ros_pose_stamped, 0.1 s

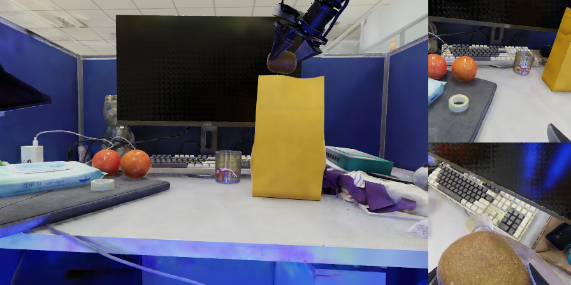R 525 -190 331, 68 44 -59, 53 -85 -2, 62. L 232 228 185, 93 -37 -5, -36 -92 16, 89. Camera -56 -20 158, 100 0 -6, 0 -100 1
right_pose: {position: {x: 0.5248, y: -0.1895, z: 0.3308}, orientation: {x: -0.859, y: -0.243, z: -0.431, w: 0.131}}
right_gripper: {position: 0.0623}
left_pose: {position: {x: 0.2320, y: 0.2280, z: 0.1846}, orientation: {x: 0.720, y: -0.080, z: 0.665, w: 0.182}}
left_gripper: {position: 0.0890}

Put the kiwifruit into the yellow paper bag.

right_pose: {position: {x: 0.5257, y: -0.1896, z: 0.3289}, orientation: {x: -0.859, y: -0.245, z: -0.429, w: 0.131}}
right_gripper: {position: 0.0552}
left_pose: {position: {x: 0.2320, y: 0.2280, z: 0.1847}, orientation: {x: 0.720, y: -0.080, z: 0.665, w: 0.182}}
